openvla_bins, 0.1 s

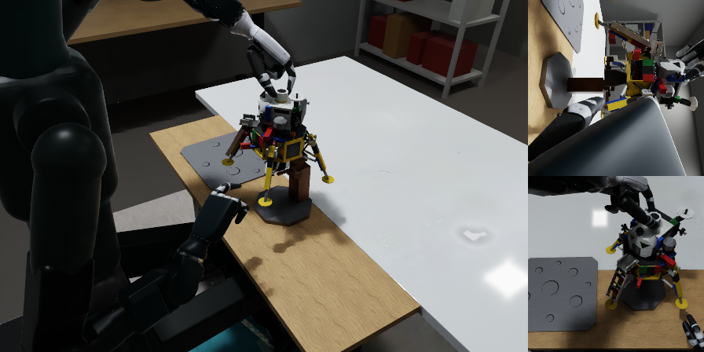R -54 35 942, 41 -50 76, 3 -83 -56, 27, tips -30 57 214, -22 101 207, -28 67 143, -46 80 131, -69 90 130. L 40 -182 967, 31 95 -3, 86 -26 43, 28, tips 7 69 218, 1 117 214, 16 74 153, 34 84 140, 58 94 142. Camera 747, -1 -81 -58

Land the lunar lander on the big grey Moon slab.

128 128 128 128 128 128 92 128 128 128 128 128 128 128 128 128 128 128 128 128 128 128 127 118 125 128 127 129 0 128 128 128 128 128 128 128 128 128 128 128 128 128 128 128
